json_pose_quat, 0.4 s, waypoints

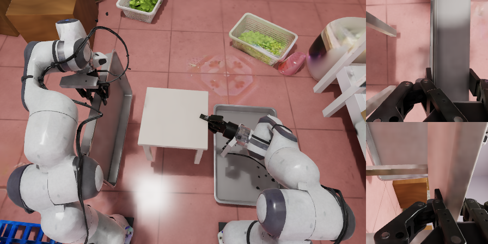R 477 -92 334, 37 93 4, 3 -5 100, 24. L 481 360 415, -31 -9 -95, 0 100 -9, 51. Camera -11 -3 1259, 45 0 -89, 5 -100 3
{"right": {"position": [0.477, -0.092, 0.334], "rotation": [0.122, 0.148, 0.678, 0.710], "gripper": 0.024}, "left": {"position": [0.481, 0.360, 0.415], "rotation": [0.159, -0.008, -0.986, 0.045], "gripper": 0.051}}

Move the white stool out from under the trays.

{"right": {"position": [0.472, -0.056, 0.297], "rotation": [0.134, 0.137, 0.684, 0.704], "gripper": 0.000}, "left": {"gripper": 0.010}}
